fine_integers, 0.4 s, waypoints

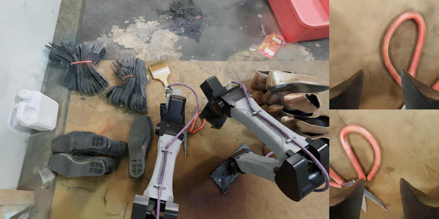R 206 -258 71, 6 -13 -99, -97 -25 -2, 44. L 316 -155 49, 41 -38 -83, -65 -76 3, 46. Camera 167 13 821, 25 -21 -95, -64 -77 0
20571,-25774,7093,24196,-18822,1966,4396,31615,-15516,4903,26328,-9509,7947,4585

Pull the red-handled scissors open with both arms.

20154,-27448,11867,24334,-18865,2470,7435,31194,-14785,13602,25362,-9167,9084,7378
